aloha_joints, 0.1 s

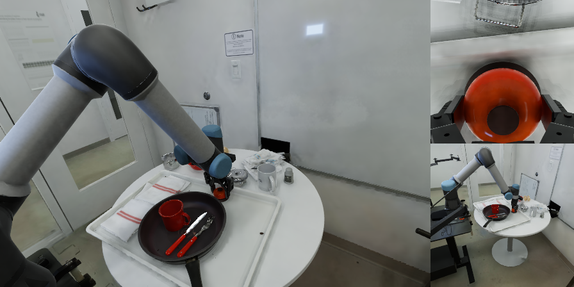R joints -197 -39 98 -149 -90 -16, 640 -55 31, -1 -1 -100, -1 -100 1, 62. Camera 67 -510 611, 71 56 -43, 56 -82 -12
[-3.434, -0.675, 1.717, -2.609, -1.575, -0.278, 0.73]

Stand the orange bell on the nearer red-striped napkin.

[-3.434, -0.685, 1.720, -2.603, -1.575, -0.278, 0.26]
